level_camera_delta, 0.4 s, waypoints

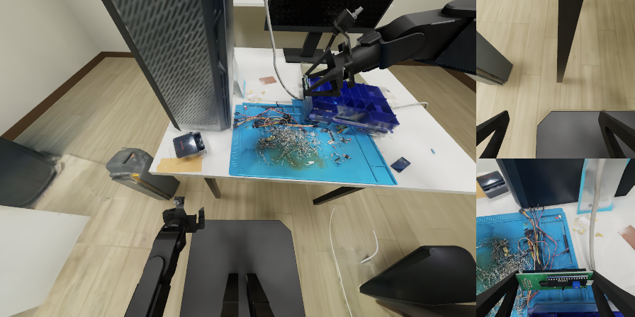R 201 219 372, -75 64 17, 21 -1 98, 79. L -194 581 89, 0 76 65, 100 0 -1, 99. Base. Camera 349, 0 87 50, 100 0 0

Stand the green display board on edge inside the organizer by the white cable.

R558503561505503529489 L500500500500500500500
